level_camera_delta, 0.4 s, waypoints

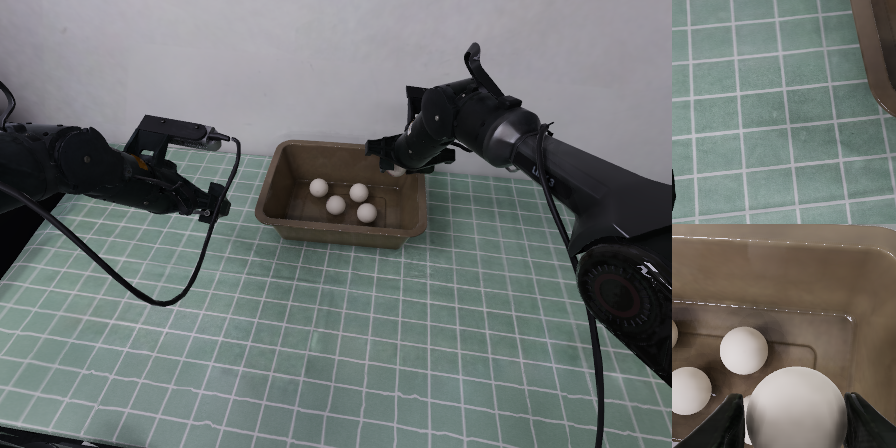R 109 417 463, -14 86 49, 99 15 2, 39. L -217 390 354, 14 84 52, 96 0 -26, 100. Camera 558, 0 78 62, 100 0 0

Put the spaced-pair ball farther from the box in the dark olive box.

R367526483496496508495 L500500500500500500501
